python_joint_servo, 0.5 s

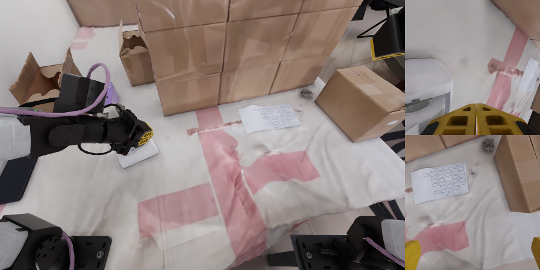R joints -12 78 99 -83 -6 -10, 280 -355 306, 48 0 -88, -1 -100 0, 94. L joints -19 72 31 -8 20 -68, 277 155 77, 47 -52 -71, 46 -54 70, 0. Camera -16 1 462, 60 0 -80, 0 -100 0
right.servo_j([-0.215, 1.356, 1.720, -1.444, -0.104, -0.180])
right.gripper.move(0.094)
left.servo_j([-0.328, 1.255, 0.539, -0.140, 0.347, -1.181])
left.gripper.move(0.000)

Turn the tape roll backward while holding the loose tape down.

left.servo_j([-0.357, 1.308, 0.640, -0.271, 0.293, -1.214])
